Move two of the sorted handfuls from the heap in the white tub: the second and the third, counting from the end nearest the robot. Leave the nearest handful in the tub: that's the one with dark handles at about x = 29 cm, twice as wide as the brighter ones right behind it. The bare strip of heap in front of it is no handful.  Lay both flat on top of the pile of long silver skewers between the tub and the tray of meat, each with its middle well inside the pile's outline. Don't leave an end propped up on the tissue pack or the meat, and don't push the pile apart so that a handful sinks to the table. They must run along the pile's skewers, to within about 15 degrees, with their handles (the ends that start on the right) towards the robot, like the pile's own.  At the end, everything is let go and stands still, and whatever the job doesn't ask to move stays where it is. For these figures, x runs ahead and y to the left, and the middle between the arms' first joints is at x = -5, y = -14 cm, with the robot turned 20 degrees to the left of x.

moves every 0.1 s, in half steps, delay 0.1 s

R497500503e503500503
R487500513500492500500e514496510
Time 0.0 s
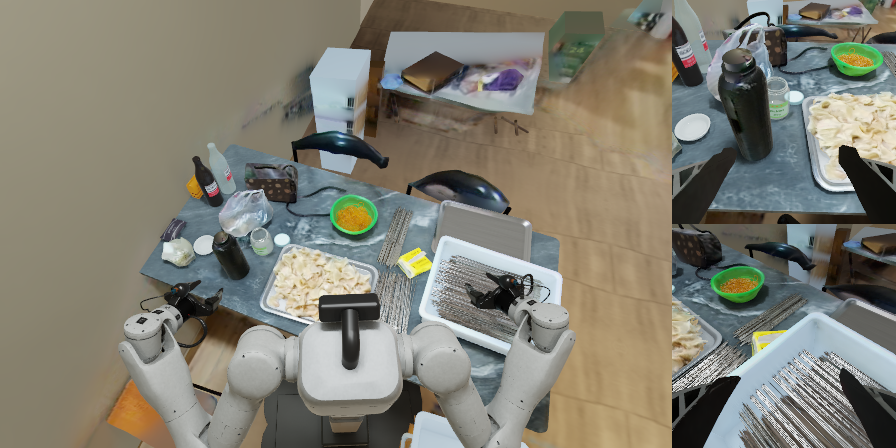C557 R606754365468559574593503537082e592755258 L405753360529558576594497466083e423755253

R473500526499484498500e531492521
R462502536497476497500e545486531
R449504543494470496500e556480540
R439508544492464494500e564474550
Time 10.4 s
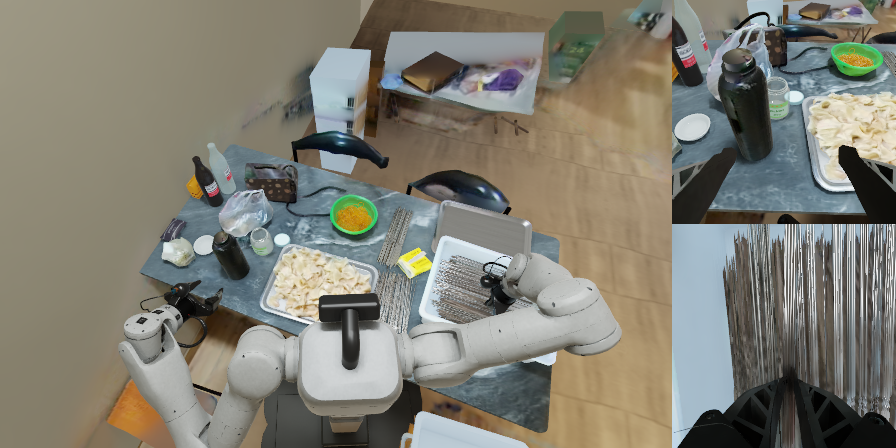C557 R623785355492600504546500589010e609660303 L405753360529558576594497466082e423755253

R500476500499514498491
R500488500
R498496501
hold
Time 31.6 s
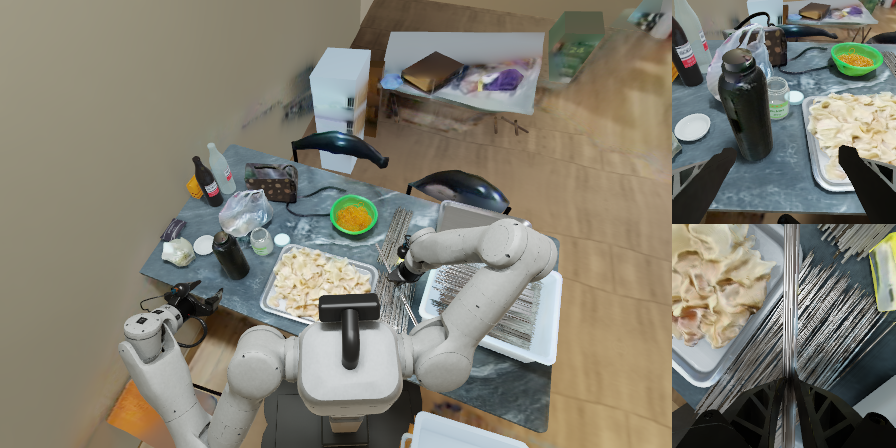C557 R549788374479598503592519533011e590658336 L405753360529558576594497466082e423755253

R441568499510524503490e516568558
R451566487506532500490e514574554
R463562473501536497490e514576548
R479558458496540493490e514578542
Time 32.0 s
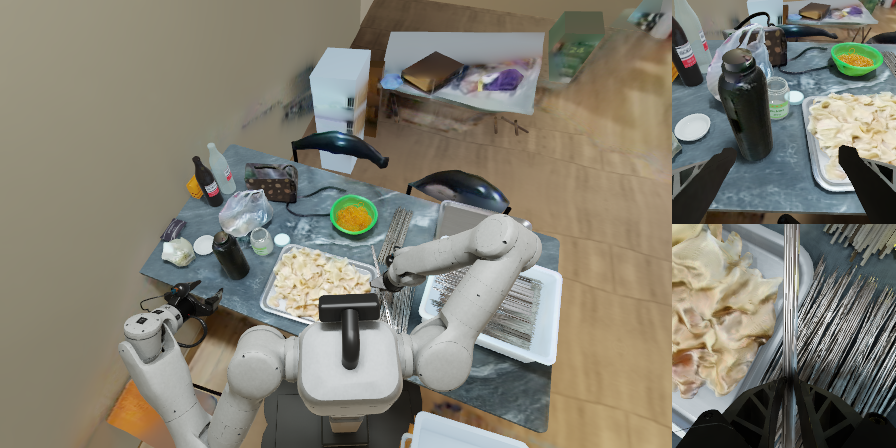C557 R539801375481597515598517514011e592671347 L405753360529558576594497466082e423755253

R492552446490540491490e514576533
R500542439488536489490e513568525
R507530440487532487490e510558518
R508522449488524489490e508544512
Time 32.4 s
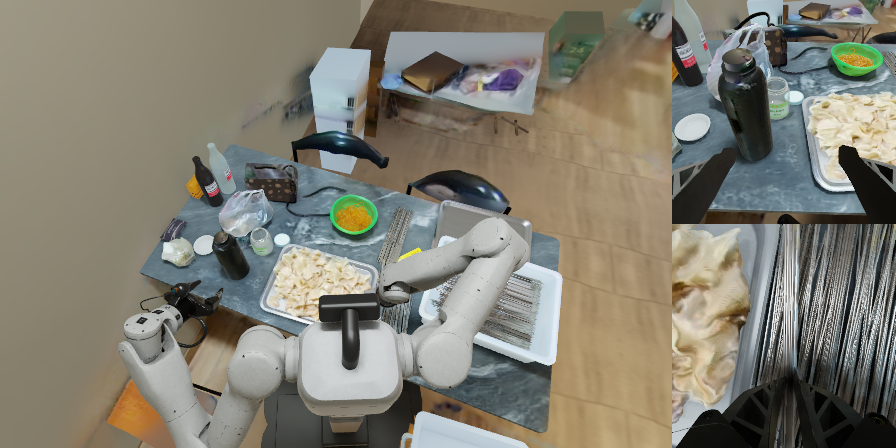C557 R539810365494599513599508485011e595684353 L405753360529558576594497466082e423755253

R504512469494514496490e506528506
R500504487497506499490e503512501
R499500496
hold
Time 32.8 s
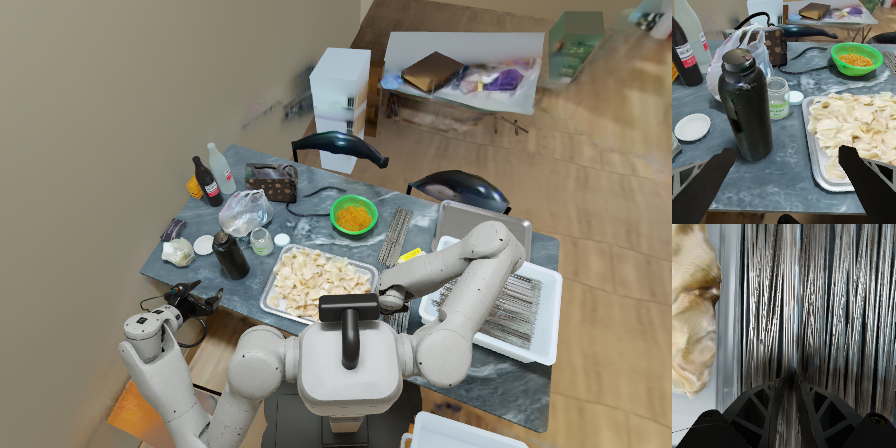C557 R540812359499600509597504476011e596690355 L405753360529558576594497466082e423755253

hold
hold
R502510499
R502516499
R500516500e513530500
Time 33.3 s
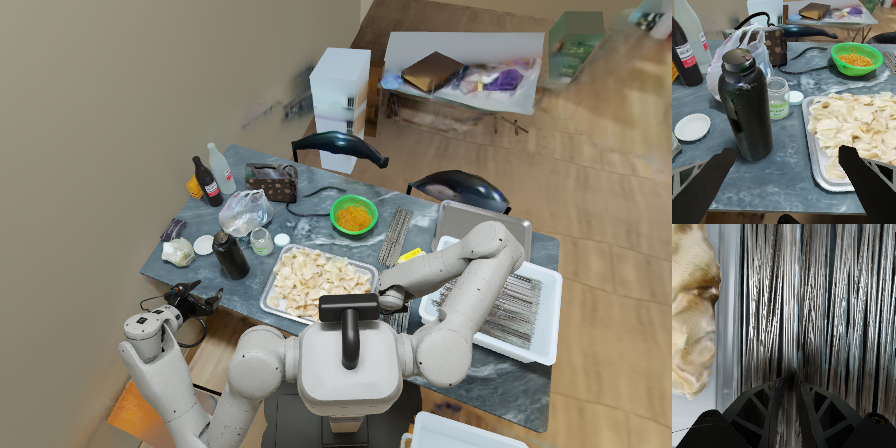C557 R540813359499600509597503476011e596691355 L405753360529558576594497466082e423755253

R501516502e516532497
R497516499
R499508498
R500504500
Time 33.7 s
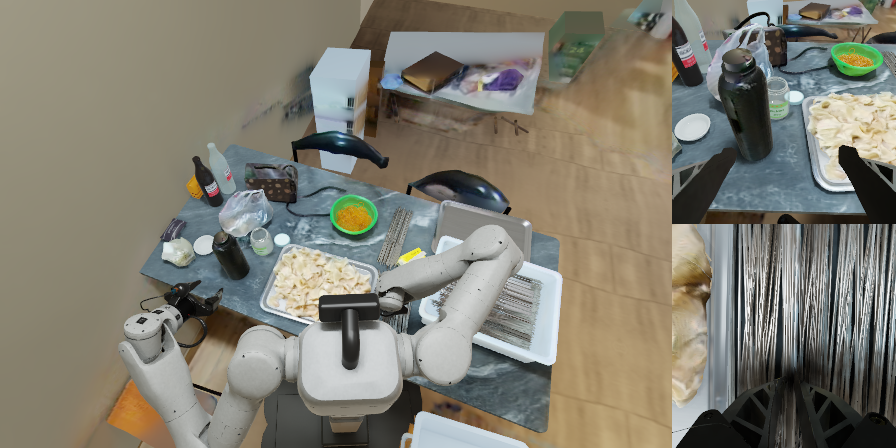C557 R540816359499600509597503476011e597695355 L405753360529558576594497466082e423755253

R499504503
R499504503500500500514e508510497
R501502502500500500506e508510497
hold
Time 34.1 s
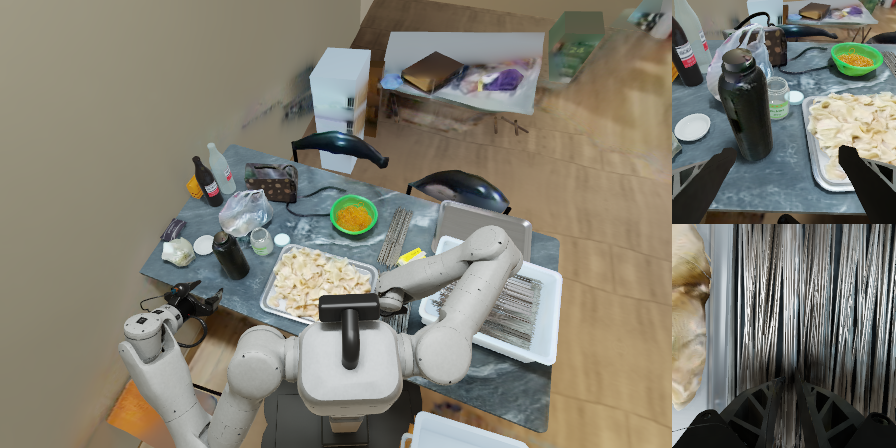C557 R540817359499600509597503476016e597696355 L405753360529558576594497466082e423755253

hold
hold
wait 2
R500494500
R500488500
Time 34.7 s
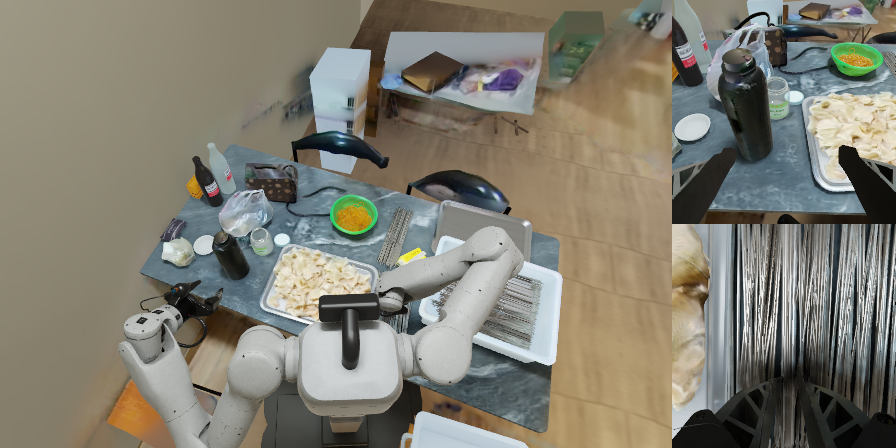C557 R540817359499600509597503476017e598696355 L405753360529558576594497466082e423755253

R499478498
R498472501
R498472501
R498484501e515502488
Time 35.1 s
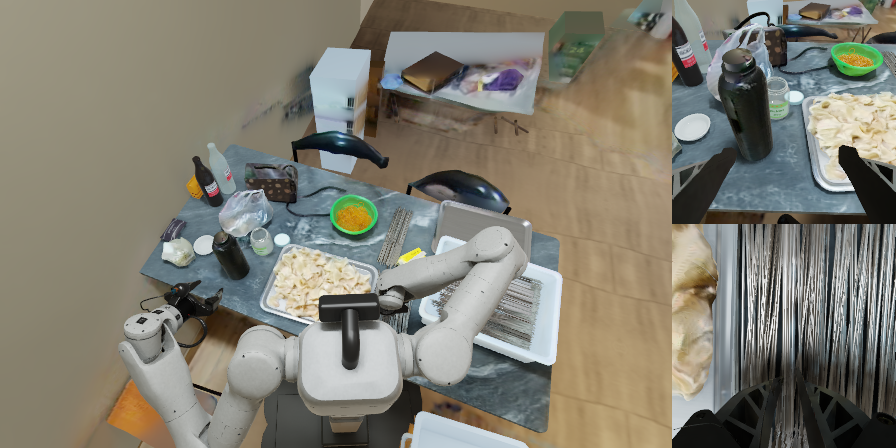C557 R540813359499600509597503476017e599694353 L405753360529558576594497466082e423755253

R500494500e510508492
hold
hold
hold
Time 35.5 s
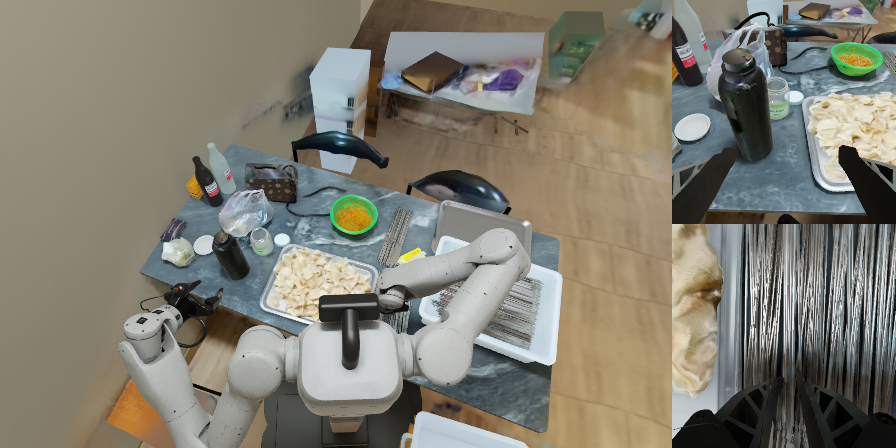C557 R540812359499600509597503476017e601694352 L405753360529558576594497466082e423755253

R499496503501498502500e503496497
R502482512501494502500e512486485
R505460528499488504500e523474473
R507442540500482506500e531466460
R510430547502480506500e534464452
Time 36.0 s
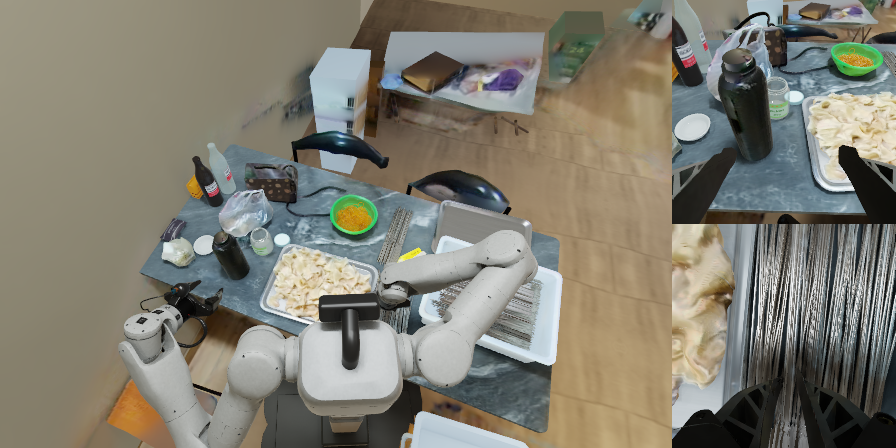C557 R540806362496600507598506484017e604691348 L405753360529558576594497466082e423755253

R514422546504478505500e535468448
R514420542506478504500e534472444
R514428535506480504500e529478450
R511442526506482504500e522486459
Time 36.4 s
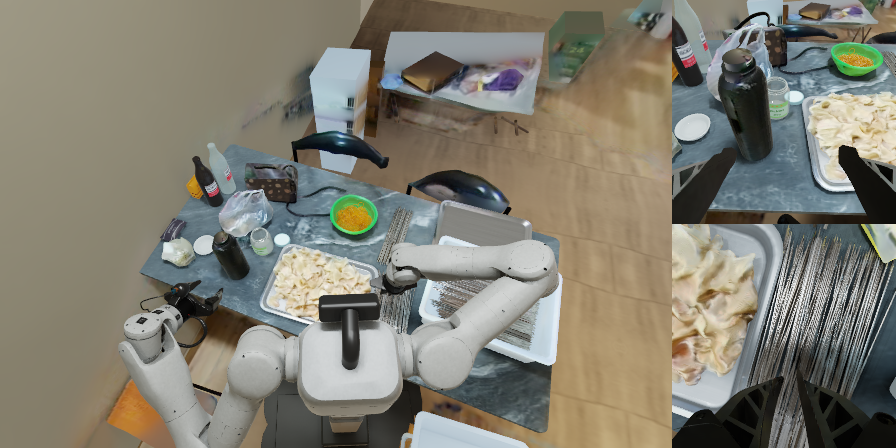C557 R543791369491599507600509501017e611685338 L405753360529558576594497466082e423755253

R508462518503490503500e514492474
R503484508e505498490
R501496504
hold
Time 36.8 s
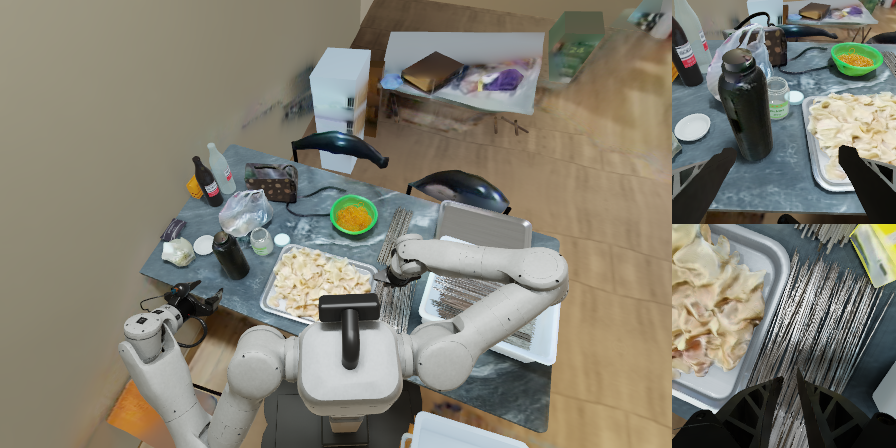C557 R544785371488599507599511507017e614683333 L405753360529558576594497466082e423755253

hold
hold
hold
hold
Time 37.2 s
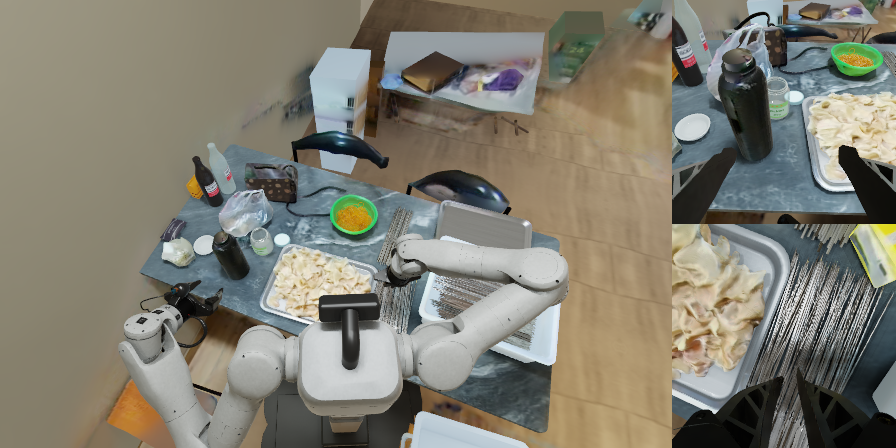C557 R544785372488599508599511507017e614684333 L405753360529558576594497466082e423755253

hold
hold
hold
hold
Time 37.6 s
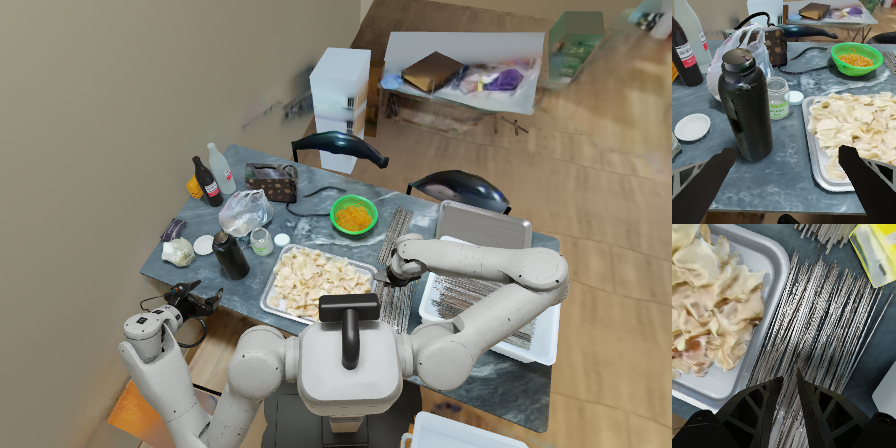C557 R544785372489599508599511507017e614684333 L405753360529558576594497466082e423755253

hold
hold
hold
hold
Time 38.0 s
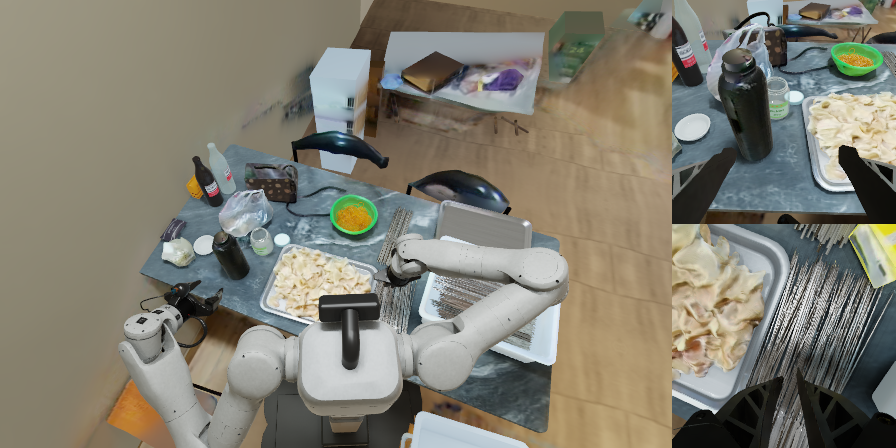C557 R544785372489599508599511507017e614684333 L405753360529558576594497466082e423755253

done
